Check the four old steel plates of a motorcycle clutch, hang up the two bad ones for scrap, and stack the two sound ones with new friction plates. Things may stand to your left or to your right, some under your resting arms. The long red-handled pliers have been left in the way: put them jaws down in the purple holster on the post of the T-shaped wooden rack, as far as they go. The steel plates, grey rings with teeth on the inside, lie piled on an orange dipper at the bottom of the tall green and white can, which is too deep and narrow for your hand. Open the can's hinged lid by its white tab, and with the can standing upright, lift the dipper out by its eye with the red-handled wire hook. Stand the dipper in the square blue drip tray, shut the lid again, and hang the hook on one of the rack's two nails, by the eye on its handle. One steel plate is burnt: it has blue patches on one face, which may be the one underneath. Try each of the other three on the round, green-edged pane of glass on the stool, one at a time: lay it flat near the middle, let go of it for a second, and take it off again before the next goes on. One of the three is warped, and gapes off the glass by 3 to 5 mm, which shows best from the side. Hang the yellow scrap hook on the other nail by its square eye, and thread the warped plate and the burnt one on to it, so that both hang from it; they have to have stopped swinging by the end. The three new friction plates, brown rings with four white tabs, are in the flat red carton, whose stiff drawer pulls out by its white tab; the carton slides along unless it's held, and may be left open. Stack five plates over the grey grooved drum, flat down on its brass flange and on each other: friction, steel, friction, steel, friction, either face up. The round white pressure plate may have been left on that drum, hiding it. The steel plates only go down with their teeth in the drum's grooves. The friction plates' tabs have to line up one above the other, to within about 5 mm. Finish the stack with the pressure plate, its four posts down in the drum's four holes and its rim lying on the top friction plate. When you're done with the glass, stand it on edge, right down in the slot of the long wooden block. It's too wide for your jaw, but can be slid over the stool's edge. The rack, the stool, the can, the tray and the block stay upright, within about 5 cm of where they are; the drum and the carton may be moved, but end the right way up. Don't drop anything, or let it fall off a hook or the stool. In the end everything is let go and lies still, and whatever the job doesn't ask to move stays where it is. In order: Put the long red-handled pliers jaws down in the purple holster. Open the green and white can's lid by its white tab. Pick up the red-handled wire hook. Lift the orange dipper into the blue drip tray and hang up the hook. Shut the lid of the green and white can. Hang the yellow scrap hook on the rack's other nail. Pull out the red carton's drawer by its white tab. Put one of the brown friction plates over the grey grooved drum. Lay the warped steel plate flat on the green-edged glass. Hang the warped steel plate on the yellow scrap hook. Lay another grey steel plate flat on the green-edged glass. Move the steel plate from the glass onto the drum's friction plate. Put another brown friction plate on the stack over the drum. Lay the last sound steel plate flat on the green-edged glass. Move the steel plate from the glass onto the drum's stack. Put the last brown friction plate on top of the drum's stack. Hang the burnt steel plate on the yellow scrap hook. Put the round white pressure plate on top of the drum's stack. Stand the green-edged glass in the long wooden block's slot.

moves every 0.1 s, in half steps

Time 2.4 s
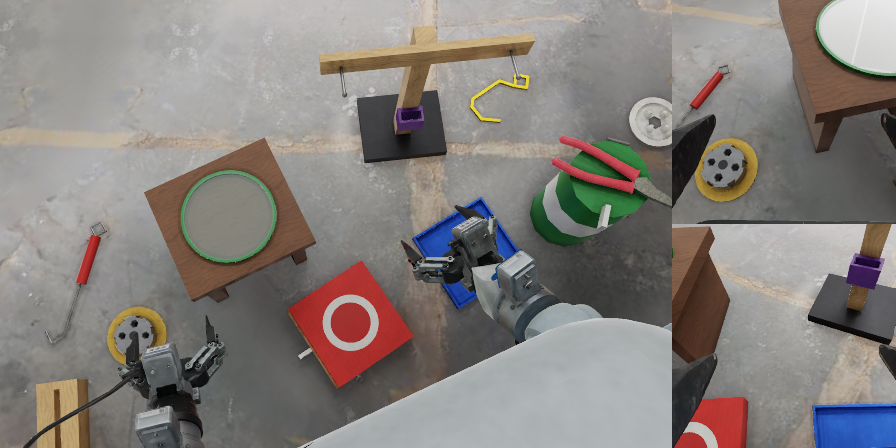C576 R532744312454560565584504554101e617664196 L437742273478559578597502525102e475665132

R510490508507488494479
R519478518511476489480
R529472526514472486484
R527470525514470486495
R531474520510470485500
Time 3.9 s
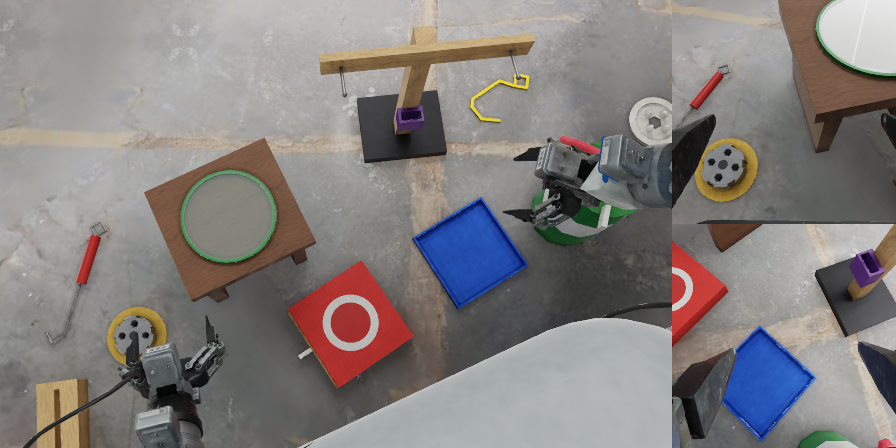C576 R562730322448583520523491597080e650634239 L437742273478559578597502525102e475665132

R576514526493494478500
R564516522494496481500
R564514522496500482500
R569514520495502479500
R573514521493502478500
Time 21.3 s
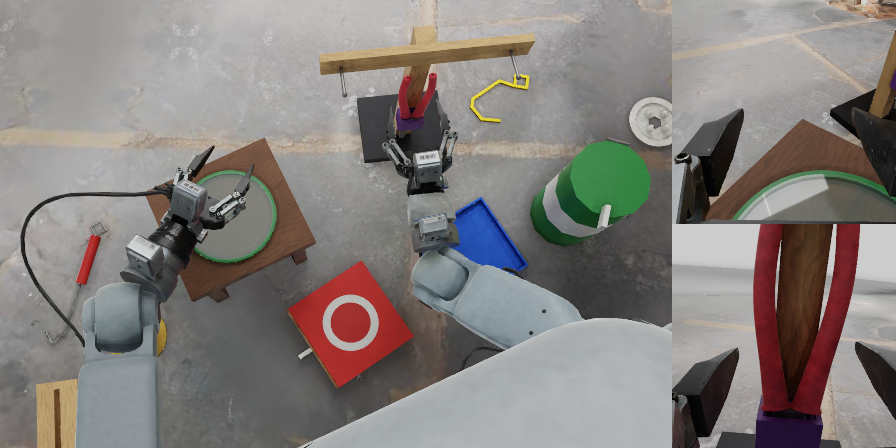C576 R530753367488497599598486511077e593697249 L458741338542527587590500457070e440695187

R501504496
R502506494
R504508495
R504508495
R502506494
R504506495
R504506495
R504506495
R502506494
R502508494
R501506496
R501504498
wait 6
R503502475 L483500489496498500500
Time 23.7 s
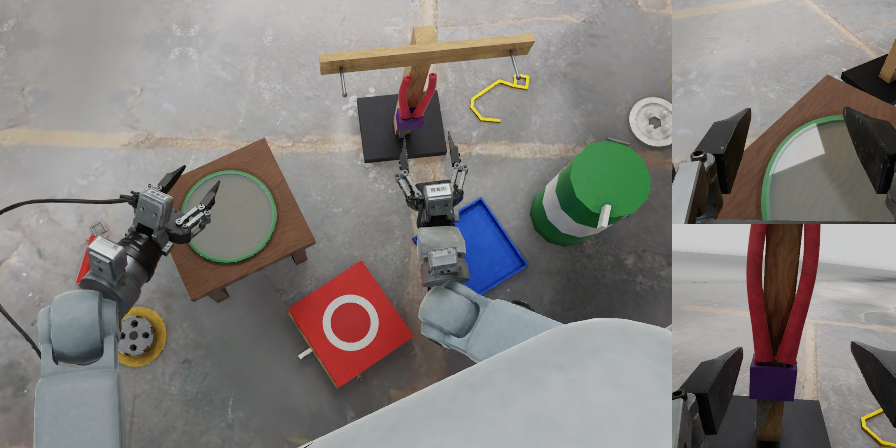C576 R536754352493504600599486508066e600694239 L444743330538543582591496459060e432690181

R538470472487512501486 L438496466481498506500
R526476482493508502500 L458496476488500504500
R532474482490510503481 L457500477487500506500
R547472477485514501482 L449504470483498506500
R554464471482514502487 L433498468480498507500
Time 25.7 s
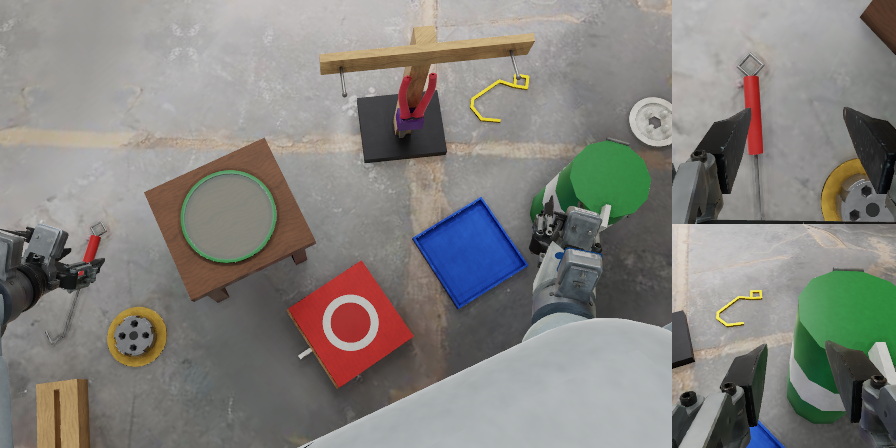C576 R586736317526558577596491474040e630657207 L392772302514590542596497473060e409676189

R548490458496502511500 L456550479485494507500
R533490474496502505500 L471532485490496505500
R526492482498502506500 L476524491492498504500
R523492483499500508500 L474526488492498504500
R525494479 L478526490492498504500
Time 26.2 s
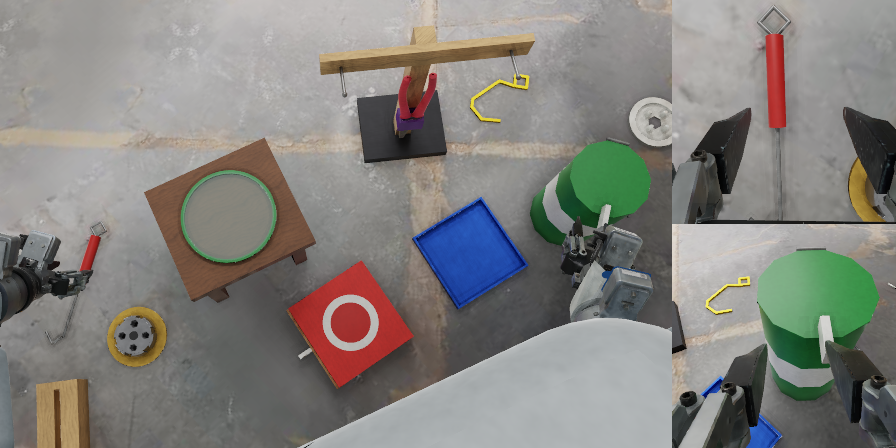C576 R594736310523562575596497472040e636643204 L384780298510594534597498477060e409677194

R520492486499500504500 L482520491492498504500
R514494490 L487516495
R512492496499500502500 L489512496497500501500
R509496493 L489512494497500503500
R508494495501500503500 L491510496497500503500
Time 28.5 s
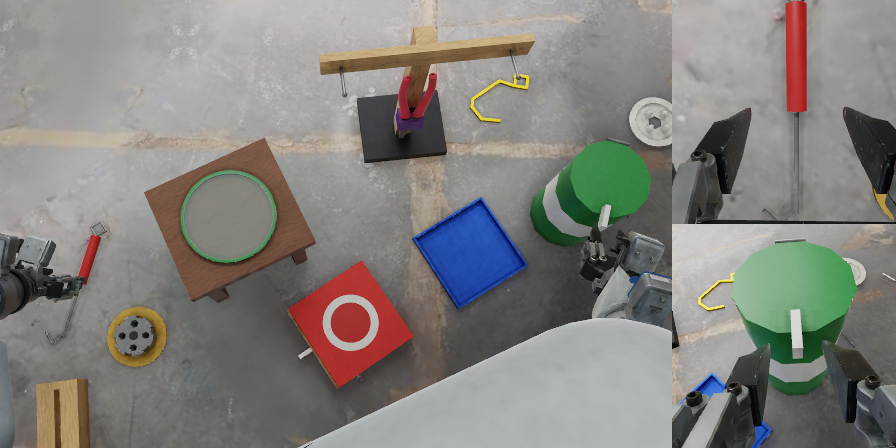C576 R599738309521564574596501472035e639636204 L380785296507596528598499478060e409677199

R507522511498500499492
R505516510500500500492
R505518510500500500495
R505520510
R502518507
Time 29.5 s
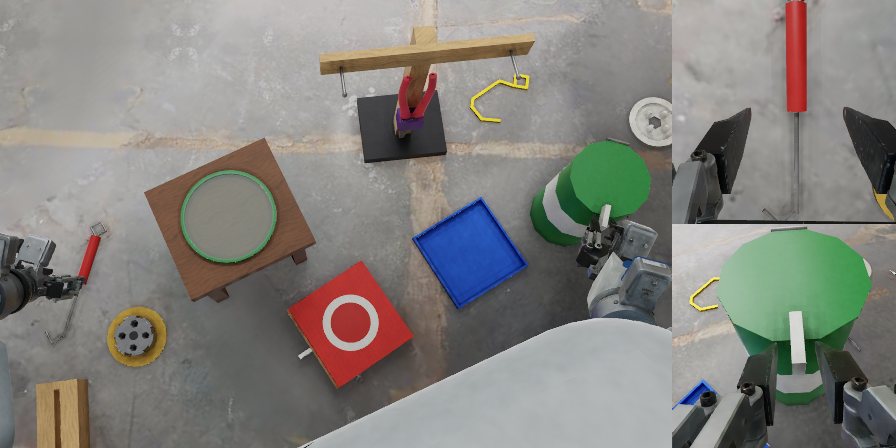C576 R601745314521564574596501472026e638643207 L380785296507596528598499478060e409677199

R501506498498500499495
R499504497498500499492
R499502497500500500492
R499502497500500500492
R500502496499500502492
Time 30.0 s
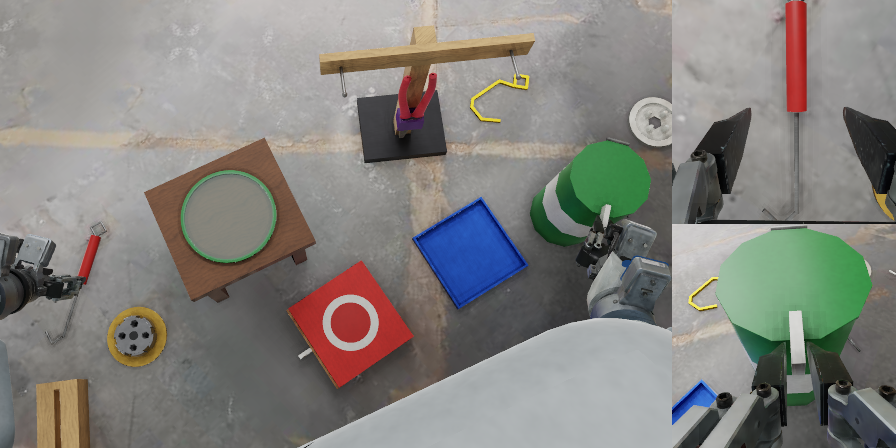C576 R601745314522564574596500472015e638644207 L380785296507596528598499478060e409677199

R500502496499500502493
R501502496500502500495
R501502498500502500495
R499502497500500500495
R499502497500500500495
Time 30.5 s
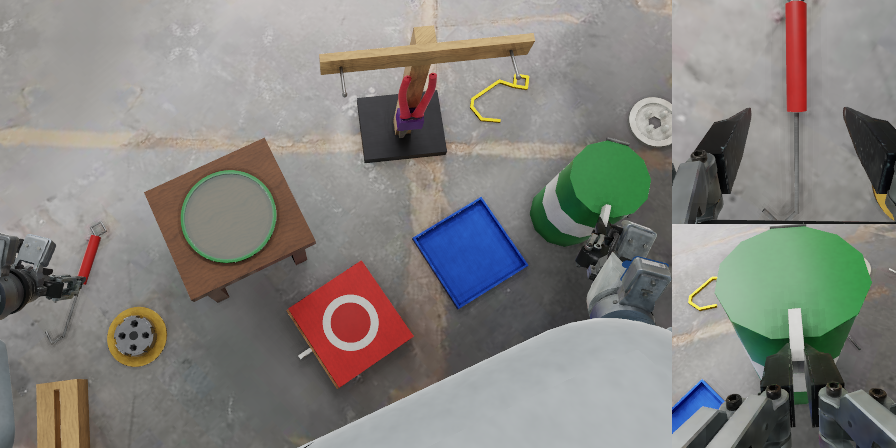C576 R601745314522564573596501471008e638644207 L380785296507596528598499478060e409677199

R499502497500500500495
R499502497500500500506
hold
hold
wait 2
R500486500496500500500
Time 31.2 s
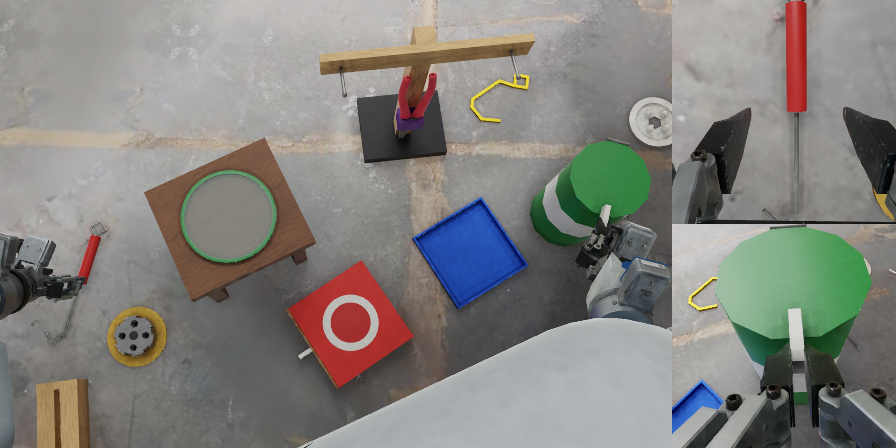C576 R601745314522565573596501471008e638643207 L380785296507596528598499478060e409677199

R500472500493500502500
R502456507493500502500
R504446512493500502500
R507428526492498504500
R510414536490498503500
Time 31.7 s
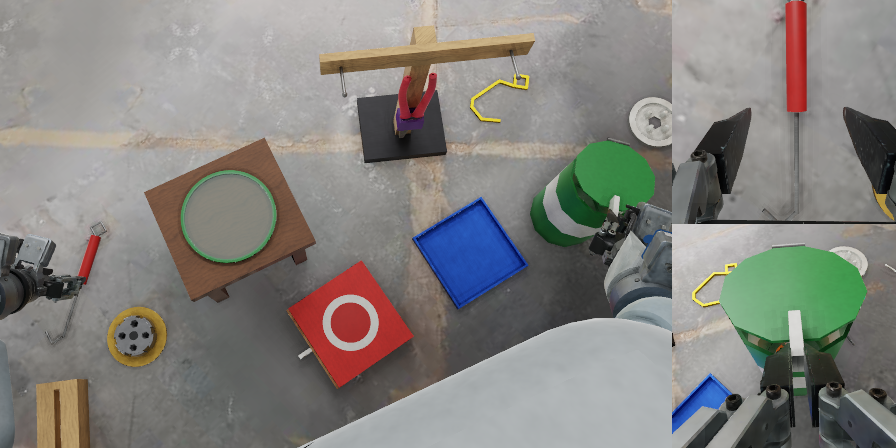C576 R602737314520571567596501471008e642635209 L380785296507596528598499478060e409677199

R513410552490498503500
R515414561490500503500
R520422572491500501500e511498523
R522426579493498502500e511512534
R524438584495498502500
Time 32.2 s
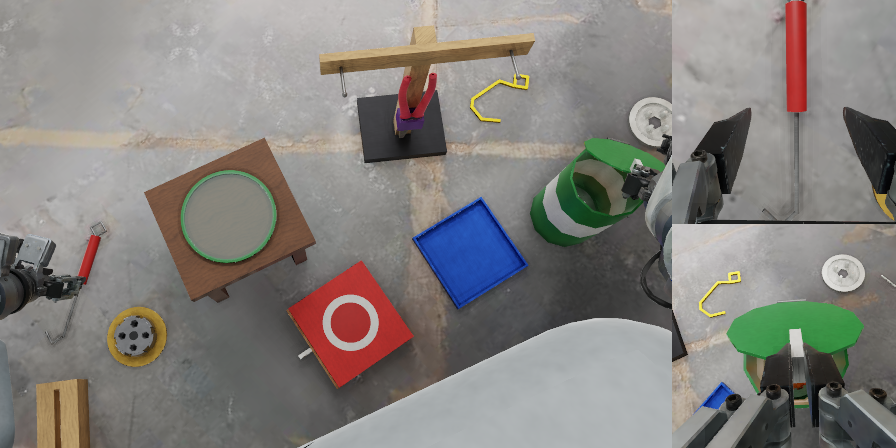C576 R605719328516581556596501471008e646630217 L380785296507596528598499478060e409677199

R524448584494500500500
R518464565496500499500
R520472567497500501500
R521480570492500504500
R522480566496500500500e516478570
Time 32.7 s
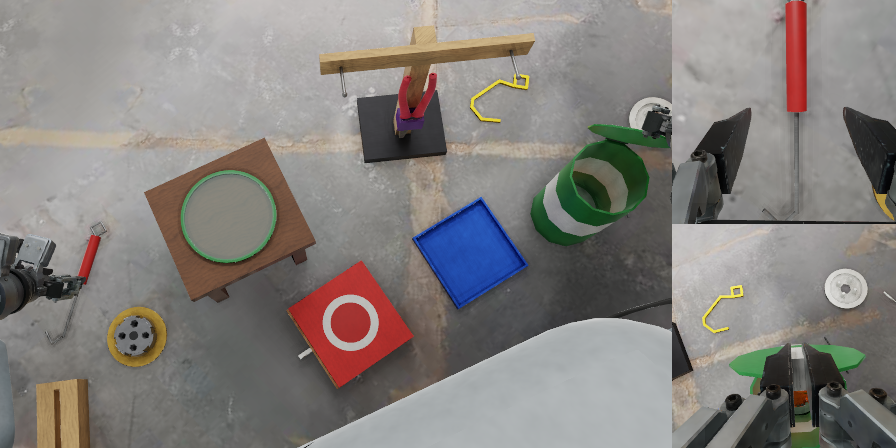C576 R609713343514586549596501471008e650632232 L380785296507596528598499478060e409677199

R525490563496500500500e515468574
R522500562491500501500
R523502558491502501500
R514502535
R511504528497500501500
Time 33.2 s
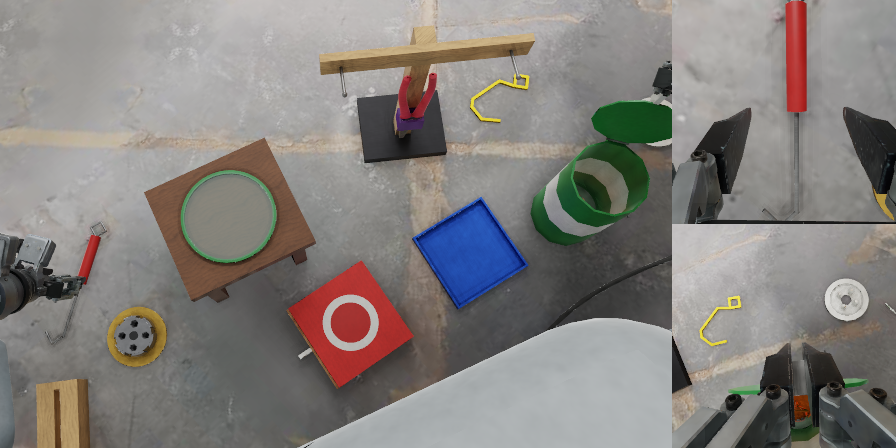C576 R613713354513589544596500471008e652627246 L380785296507596528598499478060e409677199

R509508527e503472537
R510510525496500500500e502468539
R508510518
R507508515
R506508513496500500500
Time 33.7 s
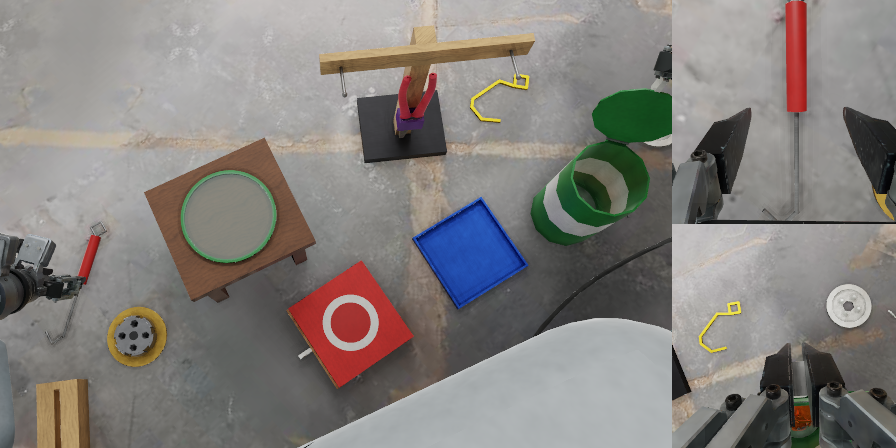C576 R614714360512590543596500471008e652623253 L380785296507596528598499478060e409677199

R507508511
R507508511
R507510511497500501500e499480521
R506508507e500482517
R504504500
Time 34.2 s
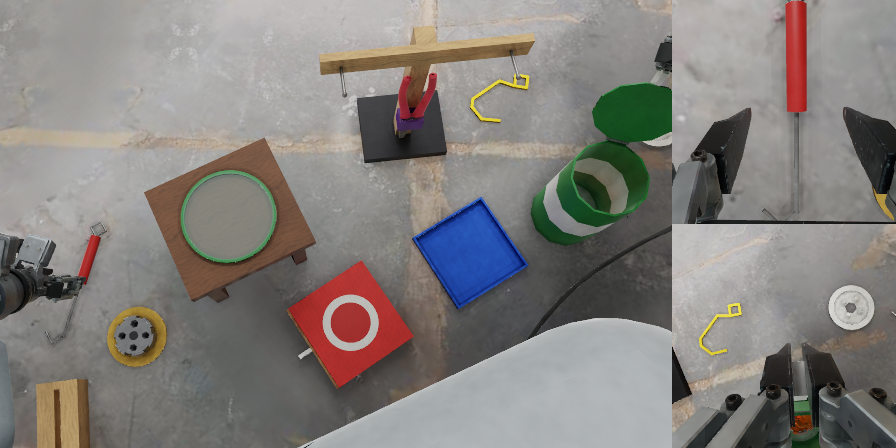C576 R615716363511590541596501472008e652620258 L380785296507596528598499478060e409677199

R501502496
R501502496
R501502496
R501502496
R501502496
R501502496
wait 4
R501502498498500499522
R501502498498500499522
R499498504502500501516
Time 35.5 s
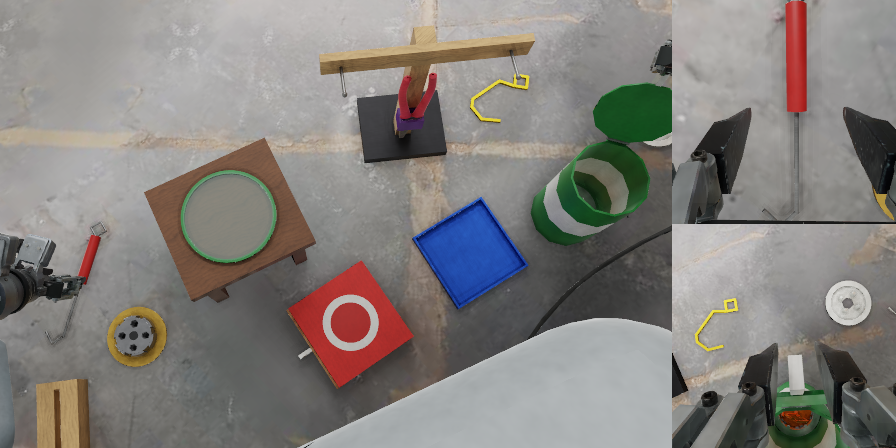C576 R616716362512591540596500471027e652620258 L380785296507596528598499478060e409677199

R500496506
R500498506
R498498506
R498496506
R498496506
R497496507
R497496507
R498496506
R498496506
R498496506
R498496506
R498496506
R498496506
R498496506
R499496504
R499498504
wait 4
R493482478
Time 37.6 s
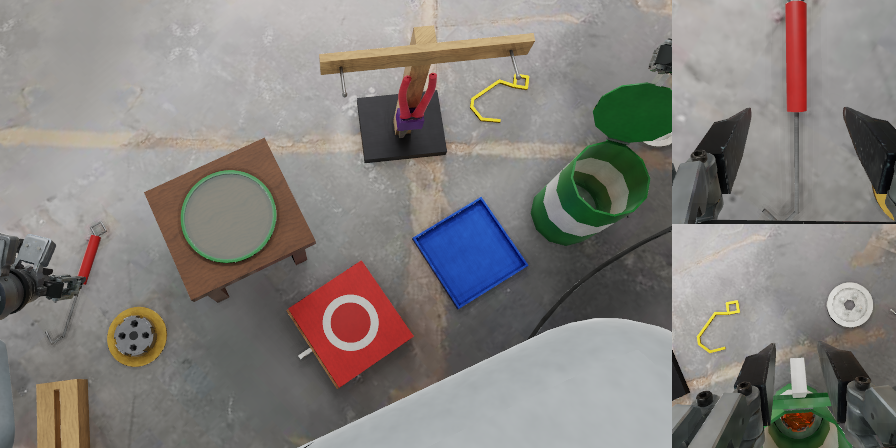C576 R616716363511591540596501471029e652620258 L380785296507596528598499478060e409677199

R488464453
R478460440
R474462439
R475490435500498500521e501486451
R479512441500496500521e501478462
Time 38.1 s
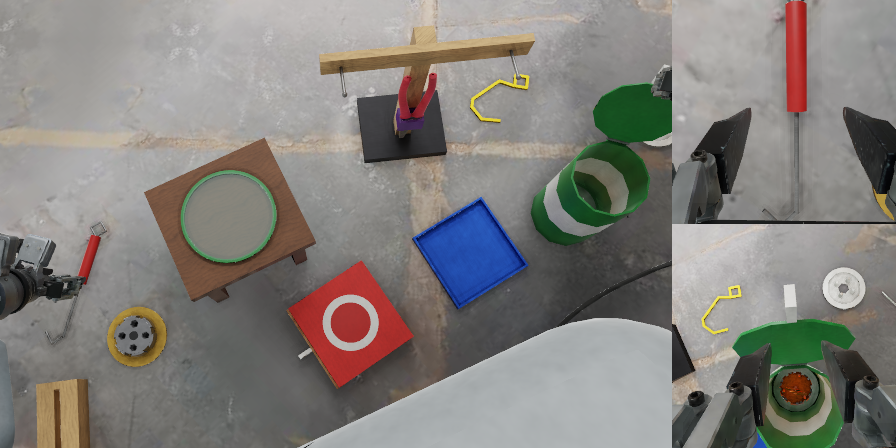C576 R612709350512590541596501471034e652621244 L380785296507596528598499478060e409677199

R484522445498496499515
R489518455498498499508
R489518462497498501505
R493516467
R495512473e501478492
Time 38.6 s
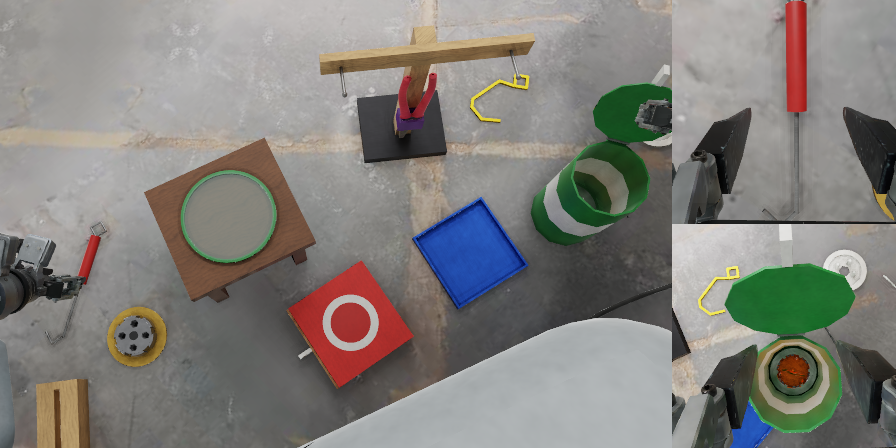C576 R610713340511590541596501473053e652619238 L380785296507596528598499478060e409677199

R493510478e501476498
R496508483
R496508483
R496510482498498499500
R495510479
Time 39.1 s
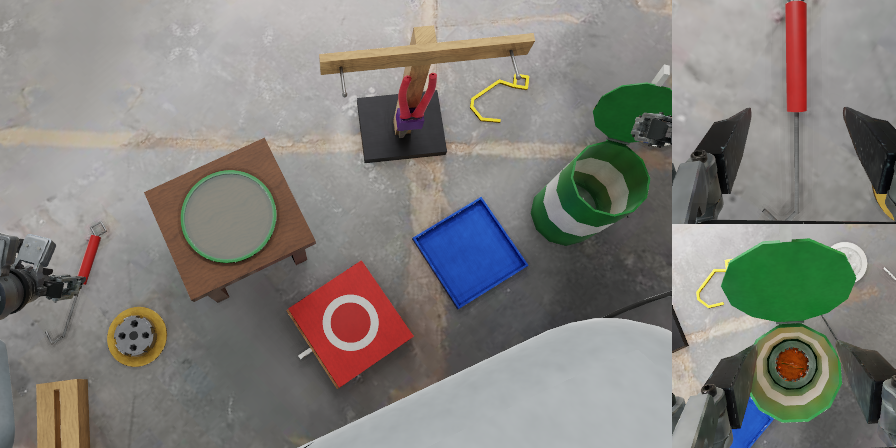C576 R609715336511591541596500473053e652616237 L380785296507596528598499478060e409677199

R497506486
R497504490
R500502496
R500502496
R500502496
R500502496
R500502496
R500502496
R500502496
hold
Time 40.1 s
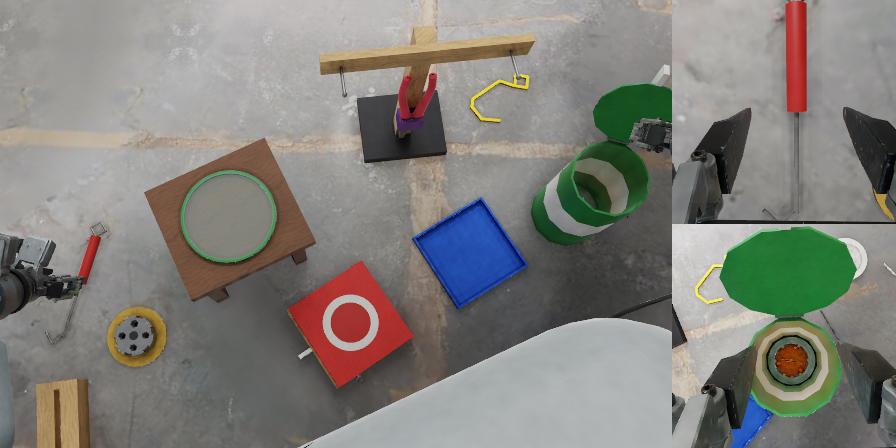C576 R609715335511591540596500473053e652616236 L380785296507596528598499478060e409677200

hold
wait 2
L503514503499500502491
L504530508499500502491
L507540511500500500482
L501538509500498500486
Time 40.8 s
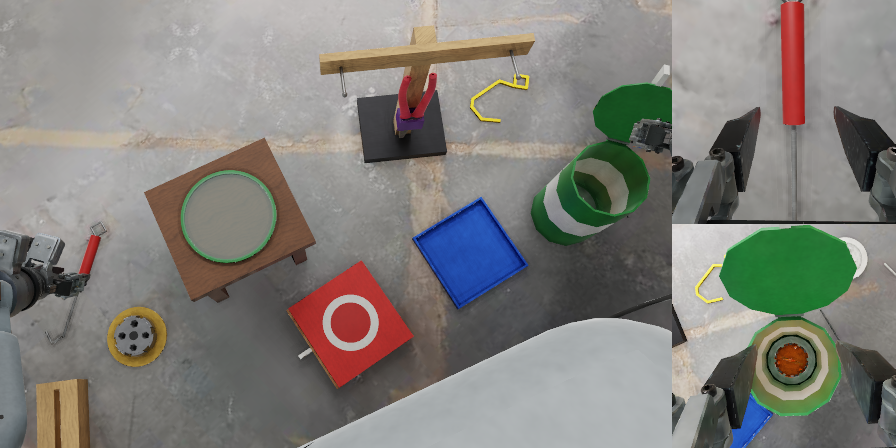C576 R609715335511591540596500473053e652616236 L381791298507596529598500478045e411679203

L500534506499498502491
L499520504
L497516501
L496516500
L498518499
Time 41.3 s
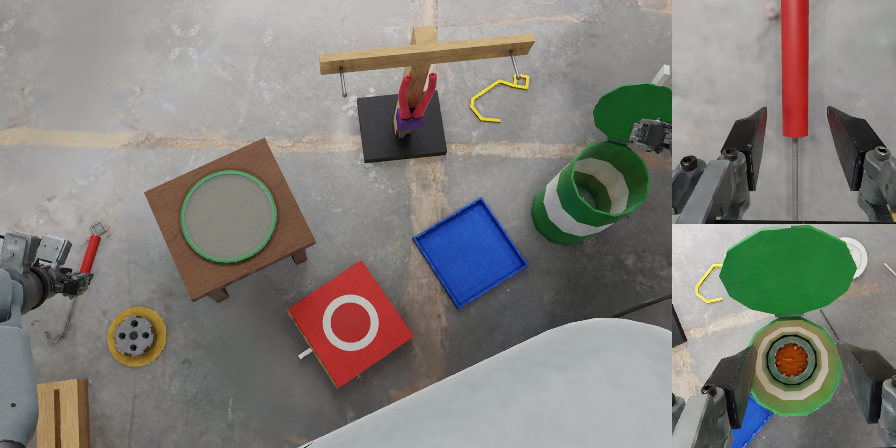C576 R609715335511591540596500473053e652616236 L381796299506596528598500479040e413681206

L498516499
L497514501
L497514501
L497514501
L496508499
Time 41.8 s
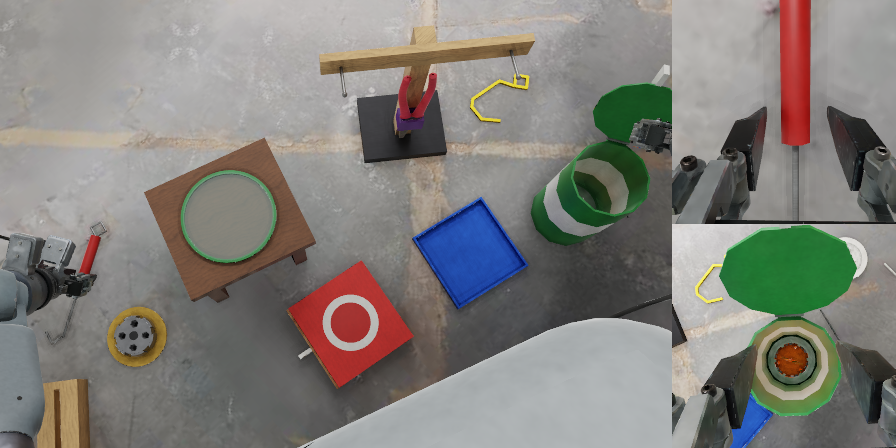C576 R609715335511591540596500473053e652616236 L381800299506596528598500479040e414682209

hold
hold
hold
L497500501500500500460
L500500500500500500460
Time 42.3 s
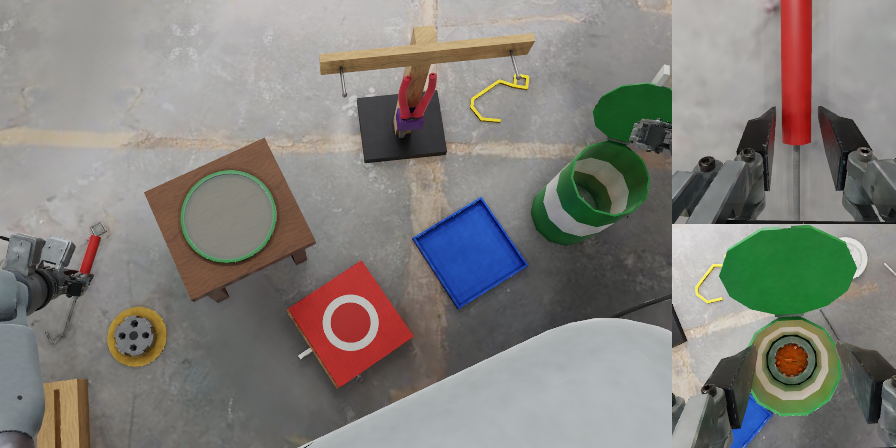C576 R609715335511591540596500473053e652616235 L381800299506596528598500479023e414682209

L500500500500500500472
L500500500500500500483
L500500500500500500483
L500500500500500500483
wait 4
R479488494508488507496 L500470500
R457478488516476515500 L500440500
R471486487508484512500 L500450506
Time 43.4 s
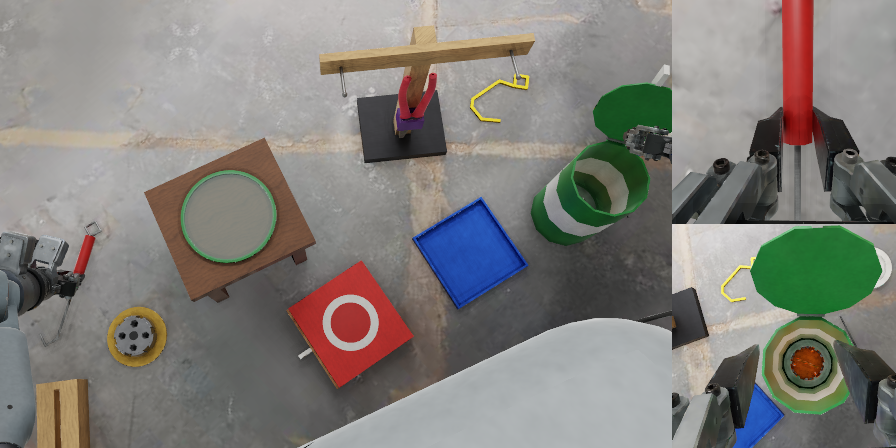C576 R604713333501589546598507483050e651615227 L380794298505596528598500479018e412680205

R471484487509484510500 L512450509
R461476490516478515500e484476445 L520442497503502497490
R471484485508486512500e489476462 L510450502
R478486490508486507500 L520454497505506498490
R468480494513480511500 L538446489508508495490
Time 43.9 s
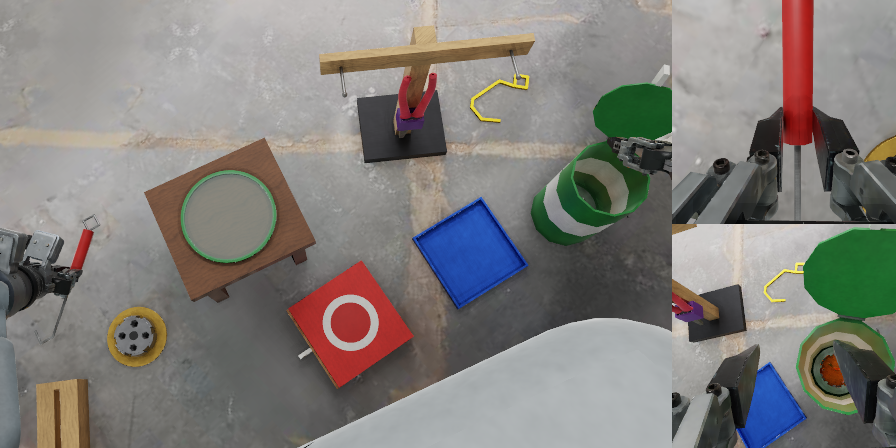C576 R595709331484583554598518501050e648611217 L384782298508595531597499477018e409677196

R470484489510484512500 L534442489510508495490
R473486488509486510500 L540444490510510495490
R471484487511482511500 L547444488510510495490
R467484485510482512500 L549440484511512493490
R486494492506492507500e489510477 L531462492508508496490
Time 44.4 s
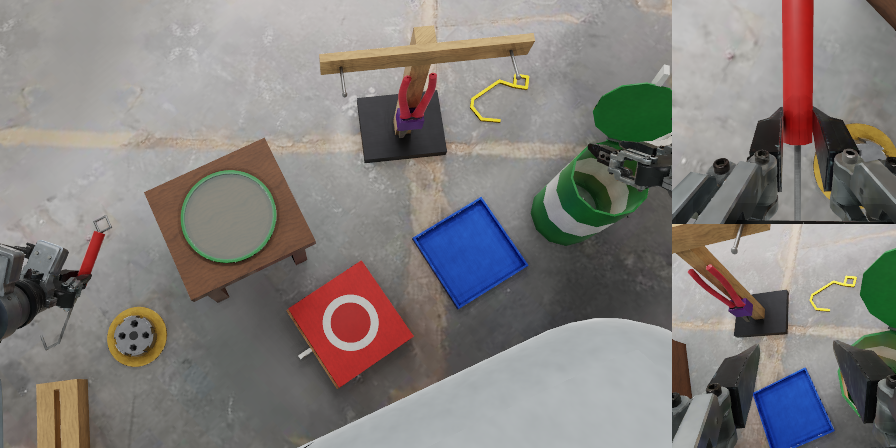C576 R587704328468575558595527518050e645609209 L393770294515592537595497470018e407672184

R488494493506490507500e489516477 L529462492508506496490
R474484495511484511500 L541450488510508495490
R473484492511484511500 L544440485512512496490
R487492495506492507500 L529462492507508498490e487470472
R488494493506490507500e491518484 L530462490508506496490e487468472
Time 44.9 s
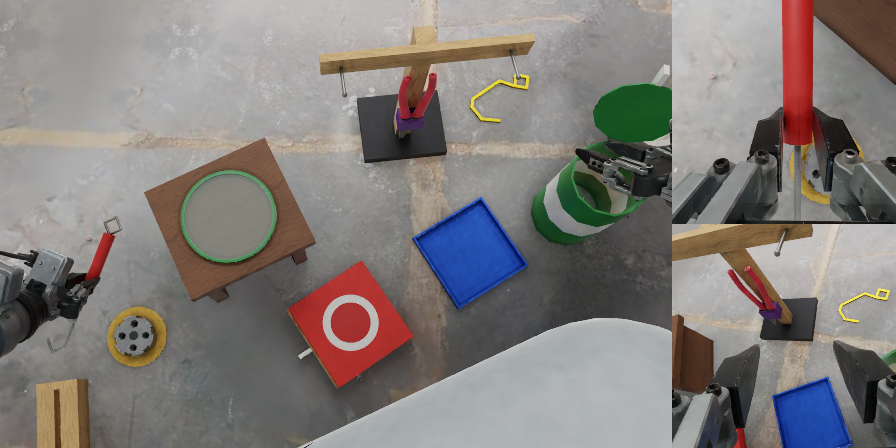C576 R581701326455567558589532532050e642611205 L401758291520588543593497463018e406666174

R478488492509484510500e490526481 L540452485510510495490
R472484494512484513500 L547442483510512495490
R485490499508492507500 L530464490505506498490
R487492495506490507500 L531462492508506496490
R475486493509484510500 L543452488511508493490
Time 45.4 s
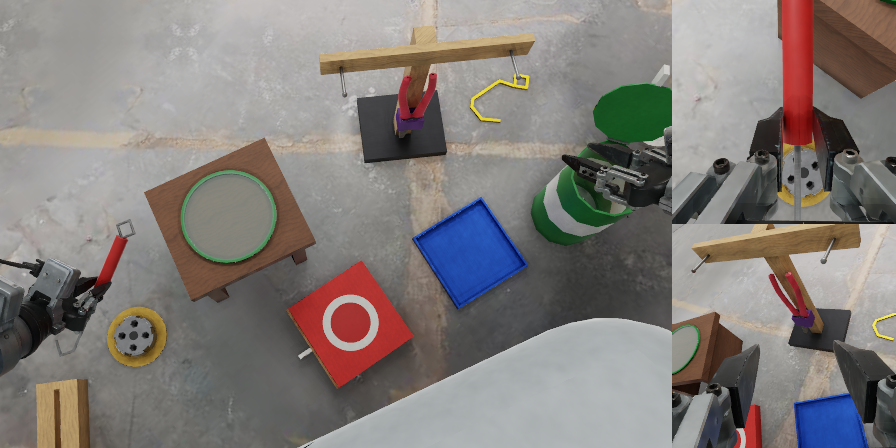C576 R575698324443559557582536544050e641613202 L409749288526584547590496457018e404660167

R473486492511482511500e499524497 L548444486513510494490e487450465
R469486491511482511500e500526500 L554448488513512494490e490452469
R471486491513482511500 L560452488514512492490
R472490489511482511500 L560456493514510492490
R474494488510480508500 L560462495514510492490
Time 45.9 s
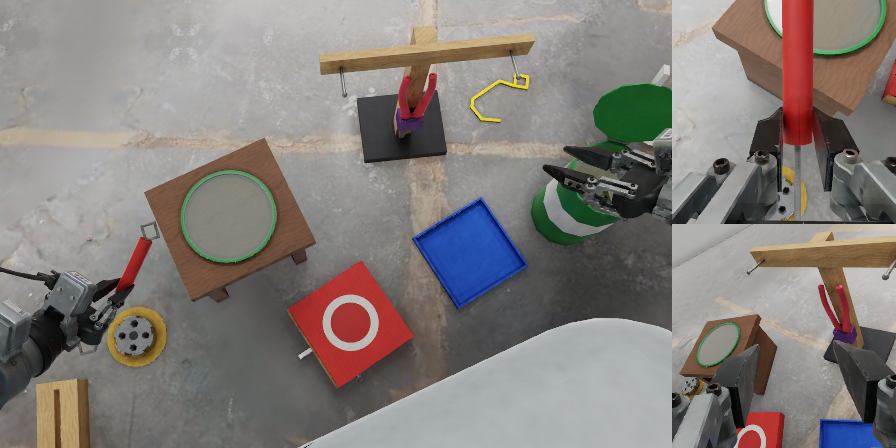C576 R565694319427546550567538563050e642617204 L423735286537575555586496448018e404651158

R471494487510478508500 L566462501517510489490
R473496488510480508500 L566466501517510489490
R475498486511480506500 L569472505517510489490
R474500484509480505500 L571476510518508487490
R471500485509480505500 L575478511518508486490
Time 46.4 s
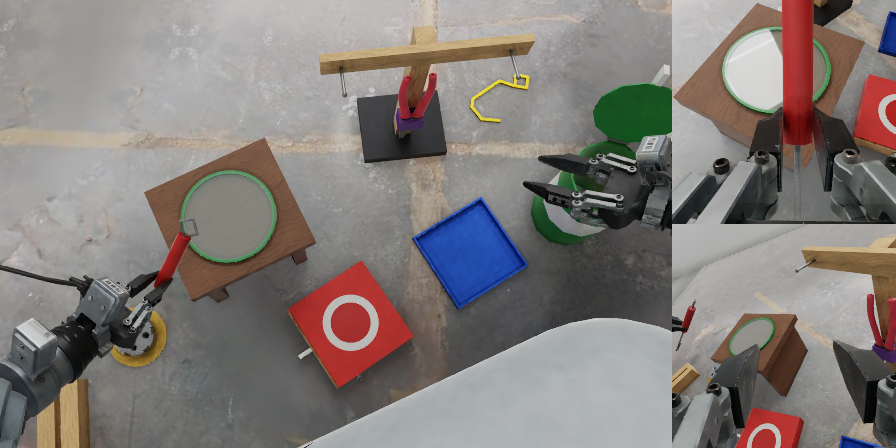C576 R557692314416537538551535578050e645620210 L440728288548561563581497441018e408653155

R486502492506488502500 L547488505510506491490
R486504491506486502500 L547488505511506493490
R478504485509480504500 L560482510517508489490
R474504484509478504500 L577482512518510486490
R485504490506488502500 L547490507512506492490
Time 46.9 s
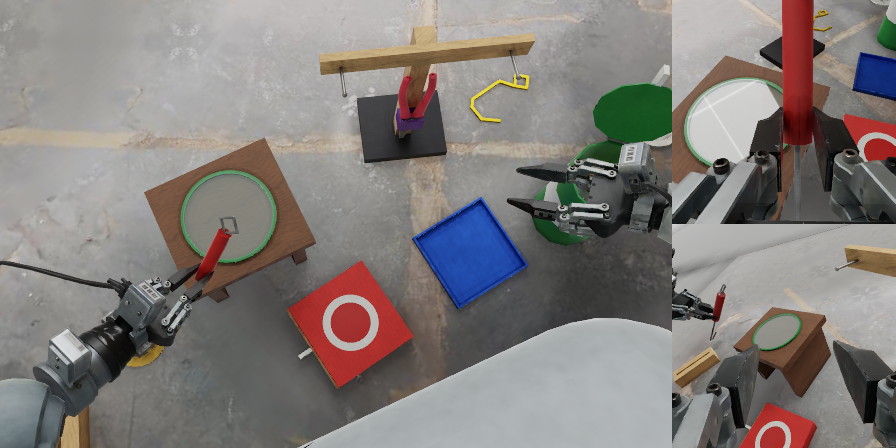C576 R552693310410533527538532587050e647623217 L454725290557549566577498436018e412658154

R485506488506486500500e504514517 L546488509512506492490
R479510481508480501500 L560484512515508489490
R475508482508478501500 L575484511516510487490
R485506490504486500500 L544490508510506491490
R483506489506486500500 L545490506510506491490
